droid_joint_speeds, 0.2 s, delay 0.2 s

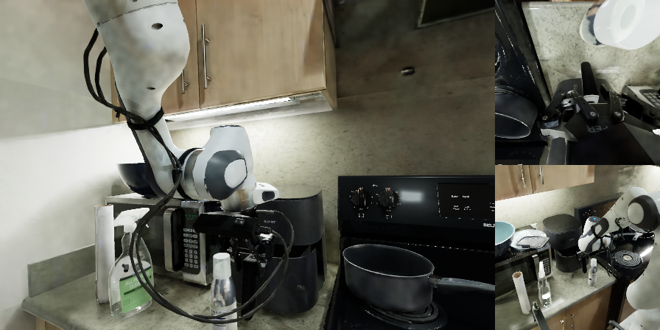R joints -28 6 20 -141 -2 162 -2, 542 -71 137, 25 -2 -97, 7 100 0, 58. Camera 6 -292 391, 93 38 0, 38 -92 -3

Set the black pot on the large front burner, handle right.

[-0.01, -0.29, 0.02, 0.06, 0.24, -0.32, -0.17, 0.35]
